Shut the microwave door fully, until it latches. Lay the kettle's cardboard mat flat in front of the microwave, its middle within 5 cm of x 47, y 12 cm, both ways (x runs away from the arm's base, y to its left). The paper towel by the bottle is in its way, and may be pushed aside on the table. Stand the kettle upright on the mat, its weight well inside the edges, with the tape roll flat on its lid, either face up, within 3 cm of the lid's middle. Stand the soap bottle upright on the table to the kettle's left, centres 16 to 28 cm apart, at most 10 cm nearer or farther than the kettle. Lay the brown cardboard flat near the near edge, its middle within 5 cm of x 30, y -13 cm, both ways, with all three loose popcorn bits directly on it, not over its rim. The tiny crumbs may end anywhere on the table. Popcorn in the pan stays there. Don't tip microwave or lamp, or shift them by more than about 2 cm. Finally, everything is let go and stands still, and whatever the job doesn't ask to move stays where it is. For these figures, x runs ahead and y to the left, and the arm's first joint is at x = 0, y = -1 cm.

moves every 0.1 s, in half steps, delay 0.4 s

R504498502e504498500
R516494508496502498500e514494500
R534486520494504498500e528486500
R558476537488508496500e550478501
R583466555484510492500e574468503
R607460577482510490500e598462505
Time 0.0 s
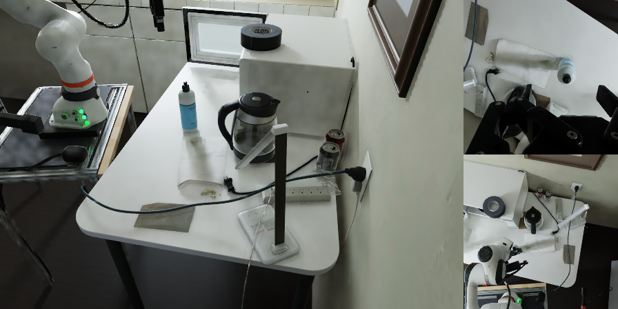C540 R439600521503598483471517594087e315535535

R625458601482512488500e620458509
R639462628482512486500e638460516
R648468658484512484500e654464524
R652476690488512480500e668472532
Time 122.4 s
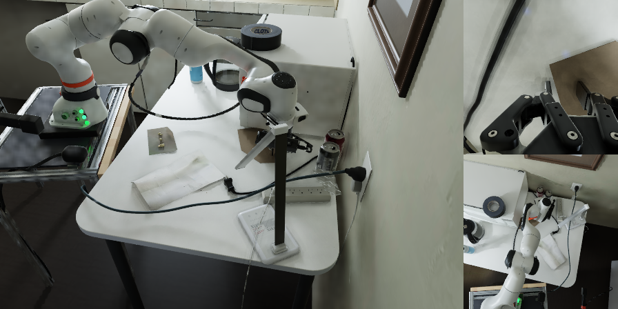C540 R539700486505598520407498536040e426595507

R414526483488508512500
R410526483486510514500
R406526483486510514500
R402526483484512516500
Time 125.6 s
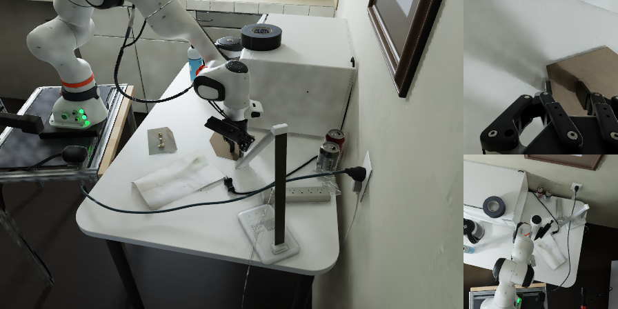C540 R500700489499600503423497564040e413560513

R440520519498508506500
R444520517498508506500
R446520515498506506500
R446518515500506504500
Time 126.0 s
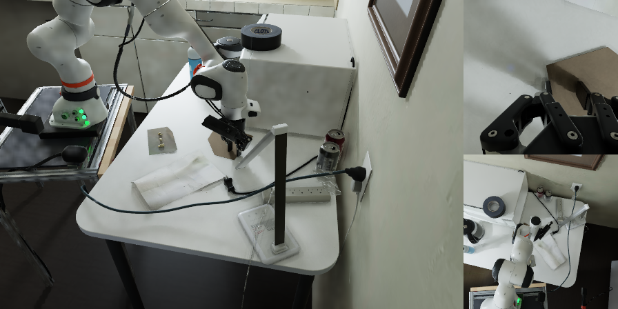C540 R498700490499600503424497565040e412559514

R448518515500506504500
R448518515500506504500
R448520513500506504500
R448518513500506506500
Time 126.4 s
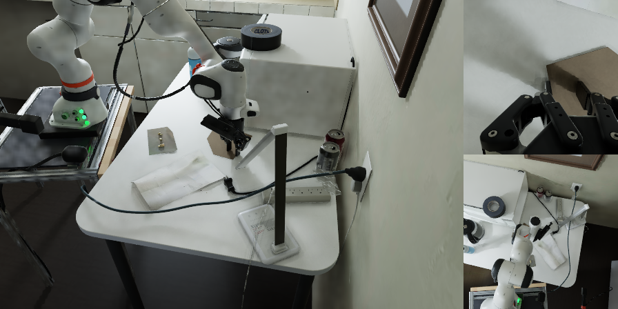C540 R498700491498600503425497566040e412558514

R444518519500506506500
R440518523500508506500
R434518529500510506500
R430518535500512504500
R426518539498512504500
R424518543498514504500
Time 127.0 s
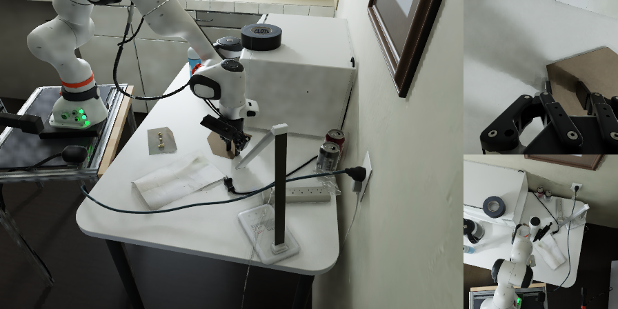C540 R497700491499600503425497566040e412558515

R421518547500514506500
R419518549500516506500
R419518547500518506500
R419518547500518506500
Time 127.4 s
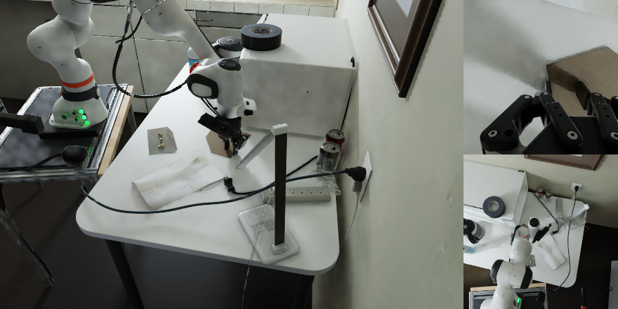C540 R495700493499600503427497568040e411556515

R419518547500518506500
R419518547500518504500
R419518547500520504500
R417518545498520504500
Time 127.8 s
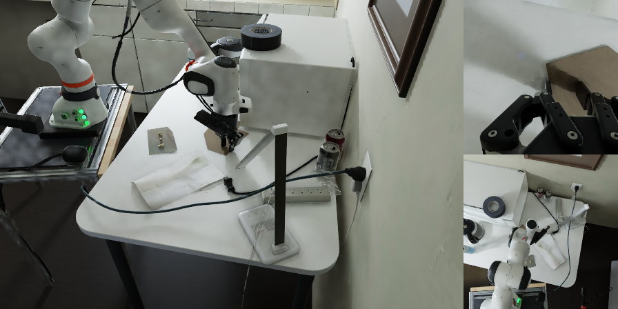C540 R492700497499600503431497572040e409554518

R415518545498518506500
R415516547500518506500
R415516547500518506500
R415516545500518506500
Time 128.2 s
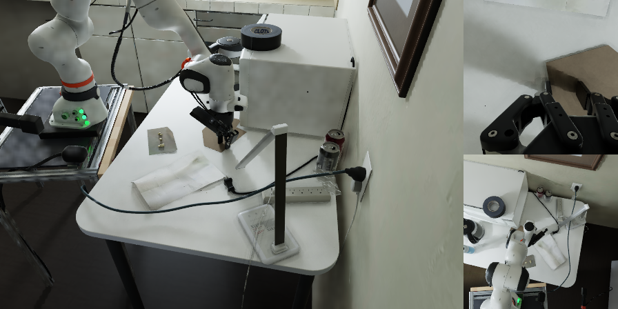C540 R488700502499600504435497576040e408552520

R417516545500518504500
R417516545500518504500
R417516545498518504500
R417516545498518506500
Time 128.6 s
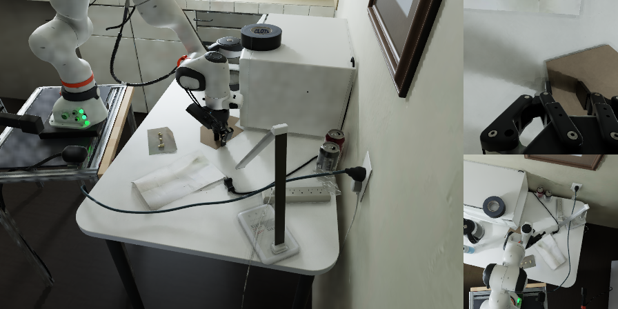C540 R484700506499600504440497580040e407550522

R417516545498518506500
R419516545500518506500
R419514545500518504500
R419514545500518504500
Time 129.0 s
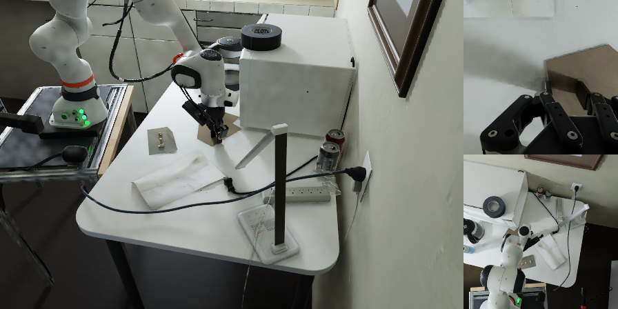C540 R481700510500600504445497584040e405548524

R419514545500518504500
R419514545500518506500
R421514545498518506500
R421514545498518506500
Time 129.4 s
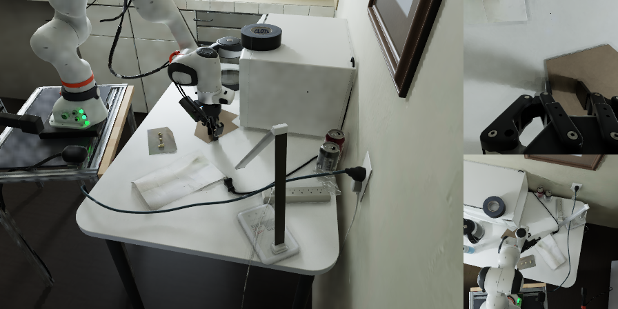C540 R477700515500600504450496587040e404547527

R423514545498518504500
R423514545500518504500
R424514543500518504500
R424514543500518504500
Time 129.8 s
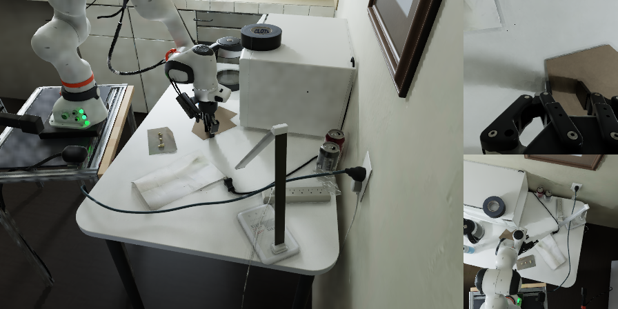C540 R474700520499600504456496590040e403545529

R423512545498518504500
R423512545498518504500
R423512545498518506500e482486518
R426512543498518506500
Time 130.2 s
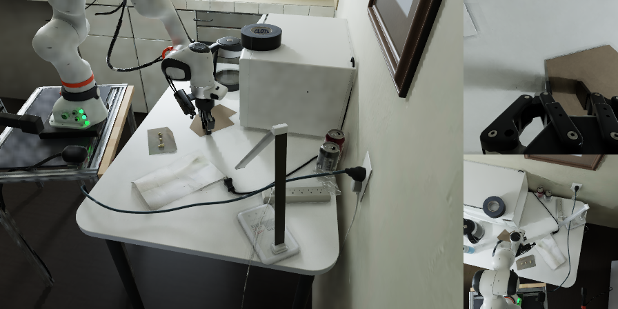C540 R471700525500600504462496592040e402544531

R426512541498518504500
R428512543500516504500
R425512545500516504500
R425512545500516504500
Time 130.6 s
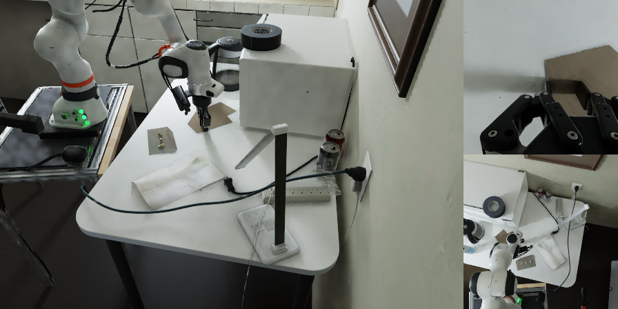C540 R468700530500600504468496595040e401543534

R425512547498516504500
R427512547498516504500
R427512547498516504500
R428512543498518504500
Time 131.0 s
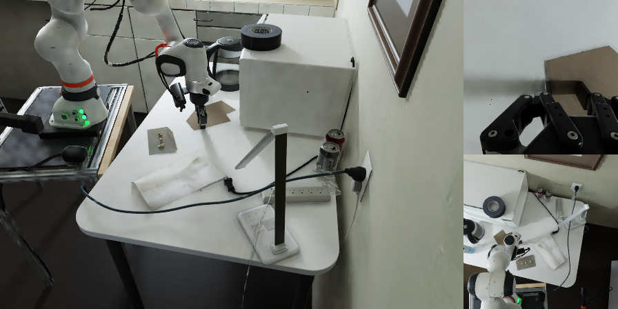C540 R465700535500600504474496597040e400542536

R428512537498518504500
R428510535498518504500
R428510535498518504500
R428510535498518504500
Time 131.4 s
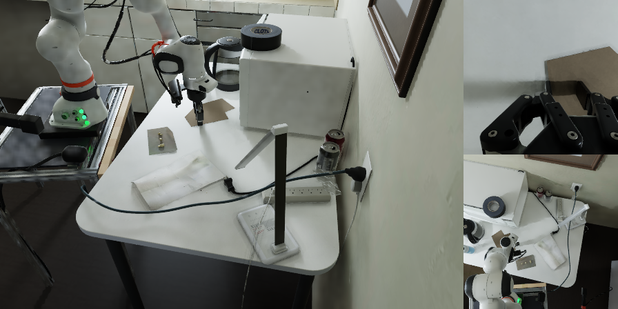C540 R462700541500600504480496598040e399541538

R428510535498516504500
R428510533498516504500
R428510531498518504500
R428510529498518504500
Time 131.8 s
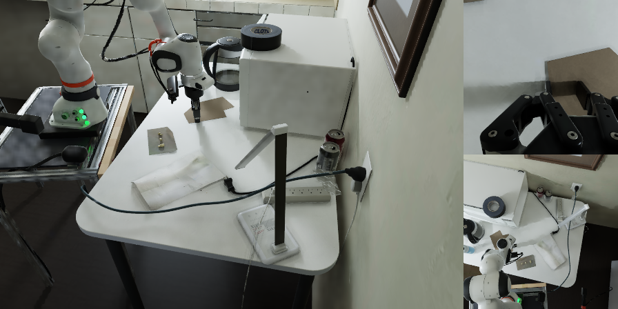C540 R459700546500600505486496599040e397540541

R434510519498514504500
R436510517498512504500
R438510513498512504500
R438510513498512504500
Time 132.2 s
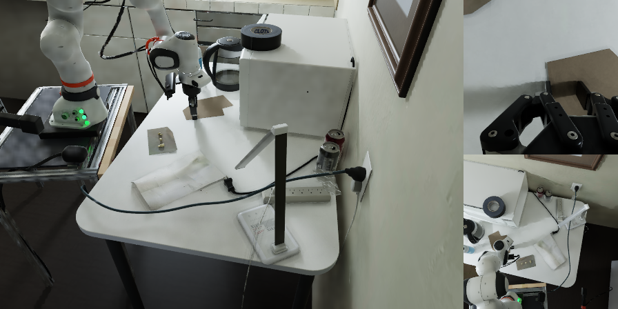C540 R456700551500600505492495600040e396540544

R440510511498510504500
R440510511498510504500
R500500500500500500500
R500500500
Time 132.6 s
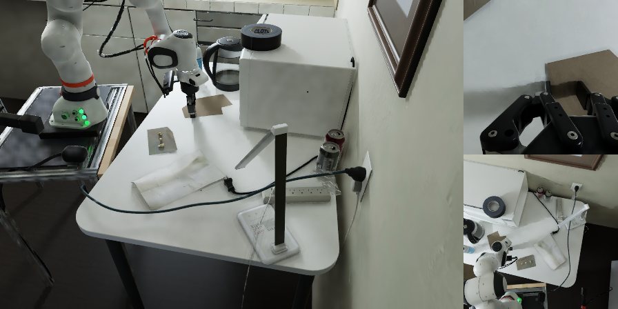C540 R454700555501600505496495600040e396540545

R502502488
R494504486
R488502486
R484502486
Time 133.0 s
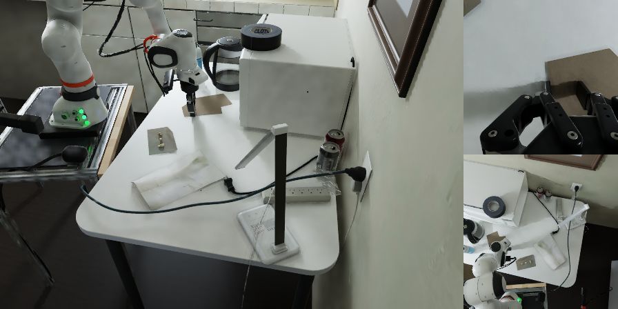C540 R455700557501600505497495600040e396540546

R484500486
R482500486
R484470488500500502530
R484440488500500502530
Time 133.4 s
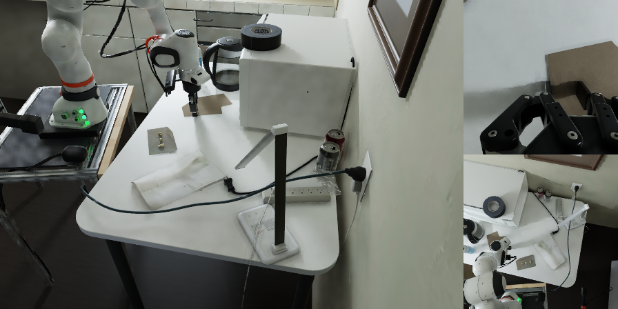C540 R457700557502600505497495600040e396540546

R488388498498496502527
R490344508498492500517
R490310524498488500508
R484296534498486500500
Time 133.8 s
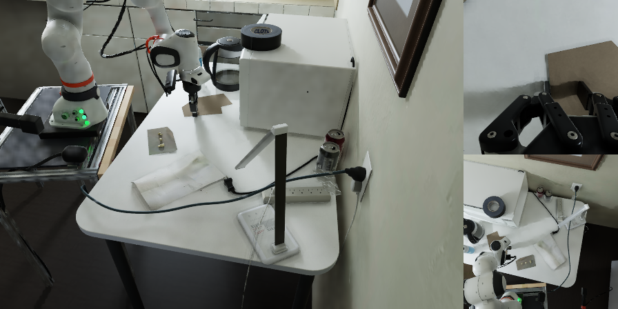C540 R457700557501600506496494600047e395539546

R482296536498486500500
R482304534496486500500
R487318546496484500500
R495332560494484500500
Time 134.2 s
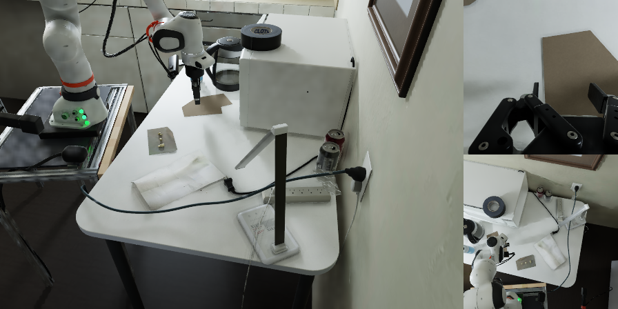C540 R460682560500600505490495599070e382533543

R507360588494482500500
R521386608494482500500
R533426630492482502500
R542460644492482504500
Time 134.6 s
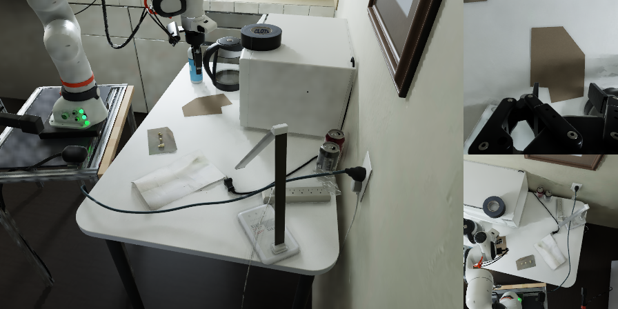C540 R462652568499600505480495598070e363527538

R552490653492484504500
R562510657492486504500
R555542623492490504500
R547564591492494504500
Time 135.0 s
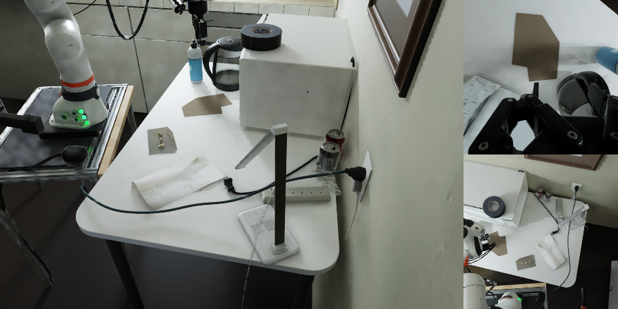C540 R466632586501600504468496595070e360527540

R532556542492500504500
R522538512494502502500
R514516496494504498500
R508502490496504496500
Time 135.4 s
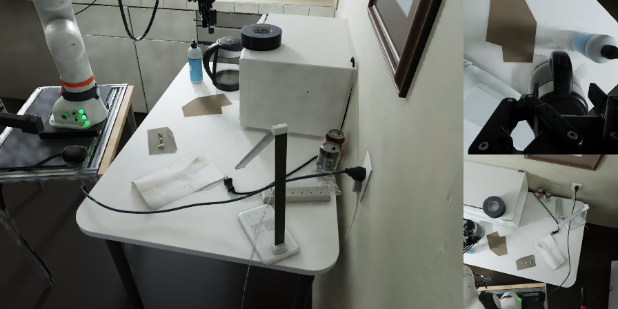C540 R472632610499600503459497591070e372530548

R502496486496504496500
R500498486496504496500
R498500484496504498500
R496502484494504498500
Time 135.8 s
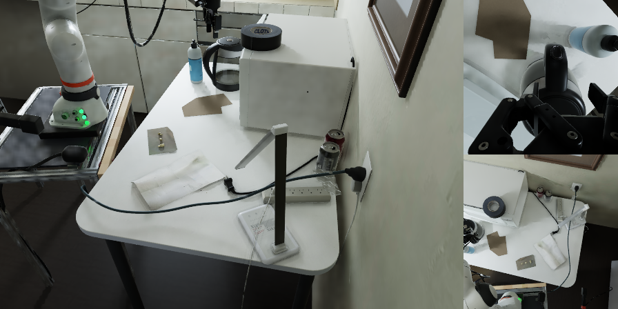C540 R475638615497600502457497590070e380533553

R496502484494504498500
R496502484494504498500
R496502484496504498500
R496502484496504498500
R494502486496504498500
R494502486496504498500
R494502486496504498500
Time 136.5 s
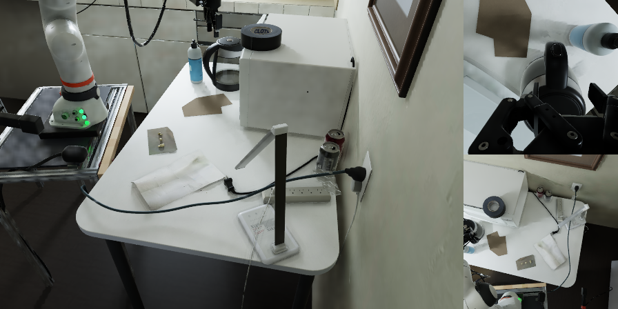C540 R476637615498600502457497590070e380533553

R494502488
R494502488
R494502488
R494502488
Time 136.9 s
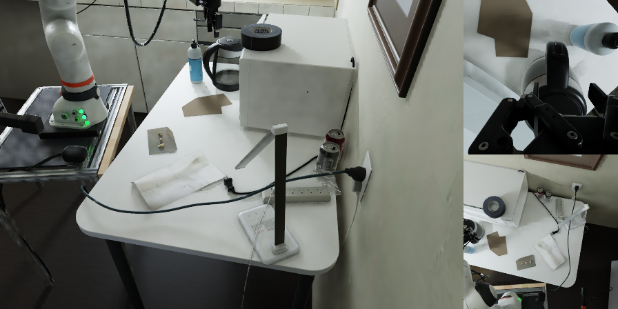C540 R476637615498600501457498590069e380533553

R494502488
R492502490
R492502490
R492502492
R492500494
R492500494
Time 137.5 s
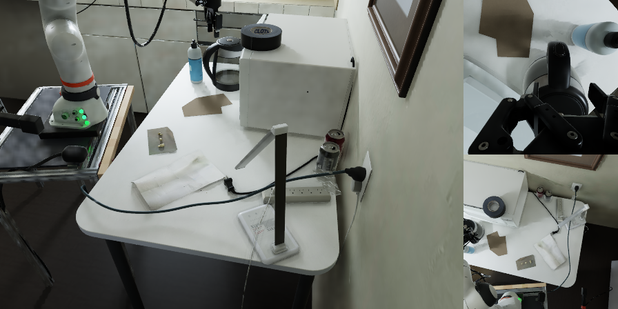C540 R477638614498600500458499591069e380533553

R492500494
R494516496
R494534498
R498558500
R502580504
R506592508
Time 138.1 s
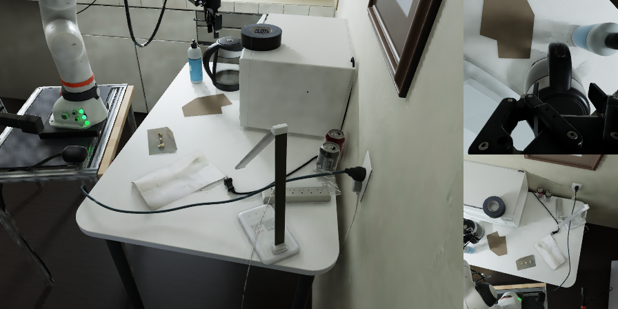C540 R476638614498600500459499591069e380533553

R508598510
R508582510
R508564508
R510546506
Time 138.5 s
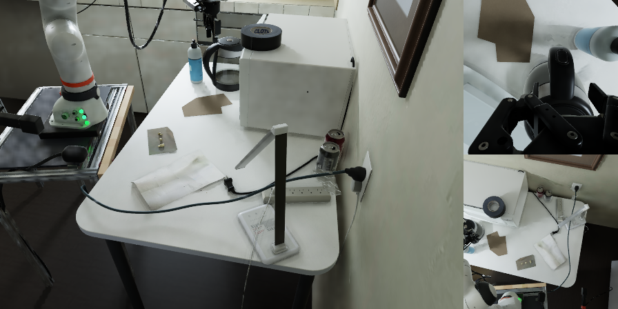C540 R475645613498600499459500591069e382534554

R508536506
R508524504
R508516504
R508510502
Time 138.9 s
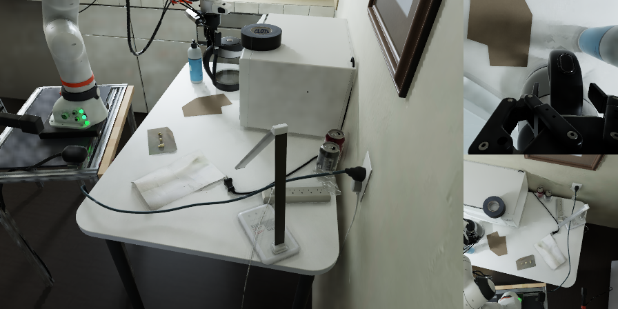C540 R475657614497600499459500591069e386536556

R508508502
R506506502
R506506502
R506506502
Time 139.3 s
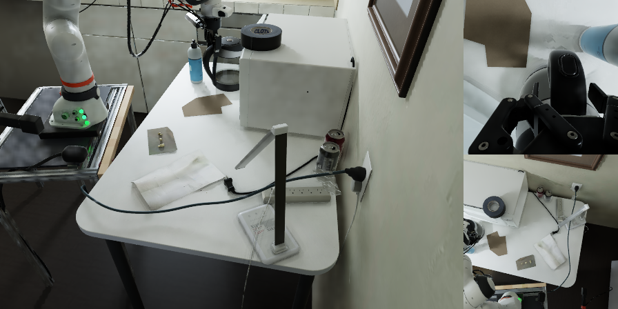C540 R475659614497600499459500591069e388537557

R506506502
R506506502
R506506502
R504506500
R502504500
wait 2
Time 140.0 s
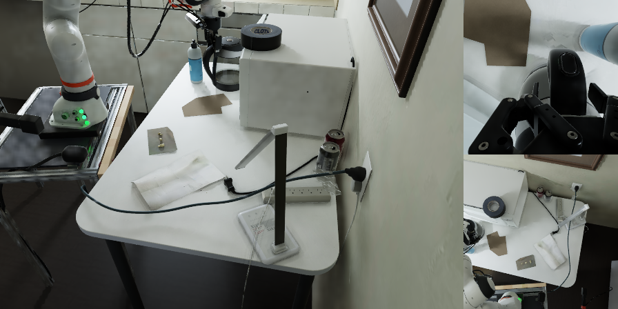C540 R475660614498600500459500591069e388537557

R502502500500500498460
R502502500500500498460
R500500500500500498460
R500500500500500500460
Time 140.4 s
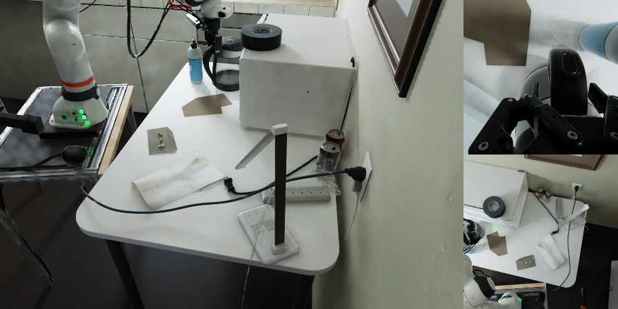C540 R476660614498600500459499591069e388537557

R500480500500500500460
R500460498500500500460
R500428498500500500460
R500394498500500500460
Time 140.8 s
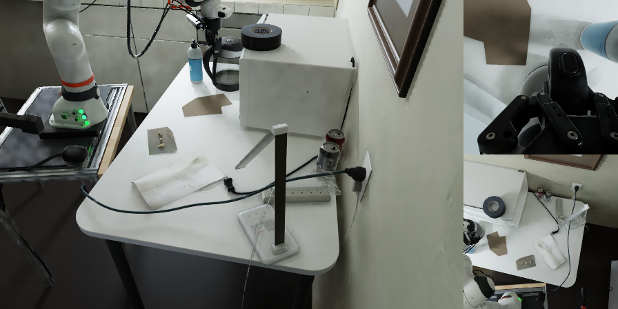C540 R476660615499600500459500591044e388537557

R490370480
R482354462502502498490
R461380428502506498490
R443412399504508498490
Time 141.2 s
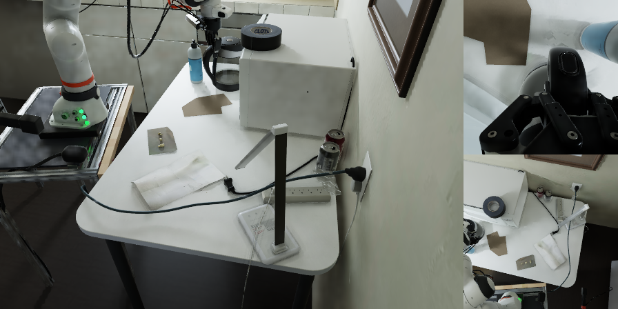C540 R476660614499600500459500591041e387537557

R429440379504510498490
R423454371506510498490
R423460373508510496490
R425460377510510494490
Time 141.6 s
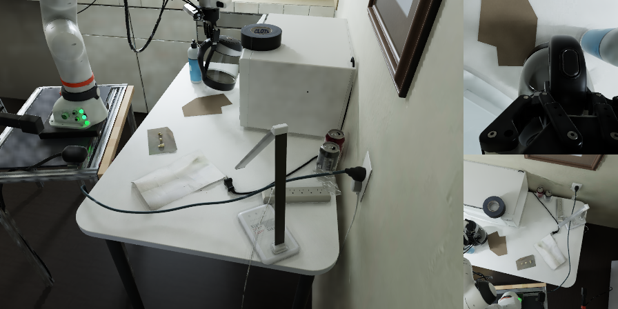C540 R474649609498600498461502592042e381533553

R425462381510510494490
R423468379508508494490
R435480401508506494490
R447494421506504492490
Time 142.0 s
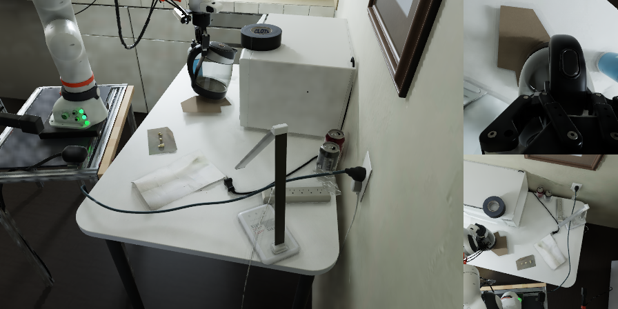C540 R464649590497600496467502594042e370529545

R467508454506502494490
R482520476504500494490
R494518486
R502520490
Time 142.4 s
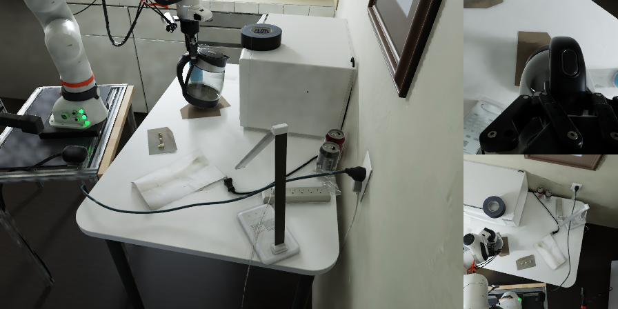C540 R455650573497600498472501596042e358526538

R508524492
R512528492
R514532494
R516536494
